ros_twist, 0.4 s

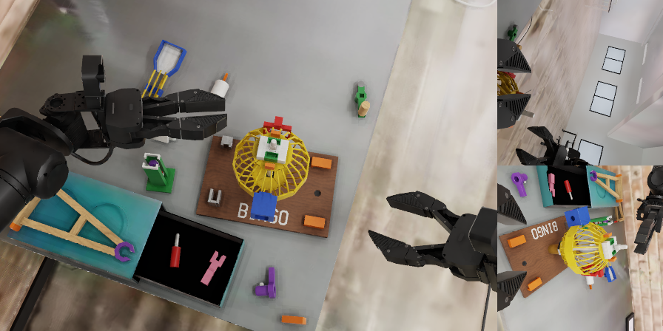R 352 -181 179, 44 69 -57, 84 -54 -1, 61. L 516 87 245, 10 -99 -8, -96 -11 26, 28. Camera 154 42 1013, 33 0 -94, -1 -100 0

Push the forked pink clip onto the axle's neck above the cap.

right_twist: {linear: {x: 0.000, y: 0.000, z: -0.001}, angular: {x: 0.00, y: 0.01, z: 0.00}}
right_gripper: {position: 0.061}
left_twist: {linear: {x: -0.026, y: -0.022, z: 0.016}, angular: {x: 0.11, y: -0.17, z: -0.15}}
left_gripper: {position: 0.028}
